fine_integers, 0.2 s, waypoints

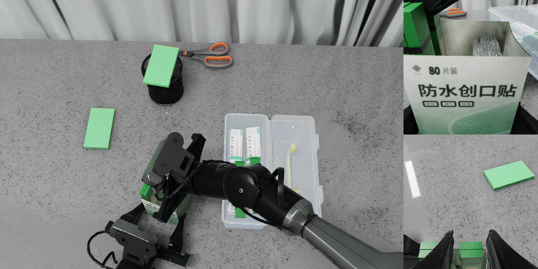R 292 125 120, 30 77 -56, 94 -35 1, 28. L 241 111 32, 92 -33 -21, -34 -94 -1, 76. Camera 3 5 859, 45 4 -89, 4 -100 -2
29199,12485,12025,-19641,-13629,-10470,2770,24122,11134,3211,22538,-4112,18262,7581

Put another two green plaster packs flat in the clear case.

29205,12364,11460,-19734,-13635,-10339,2207,24124,11139,3240,22529,-4103,18252,7386
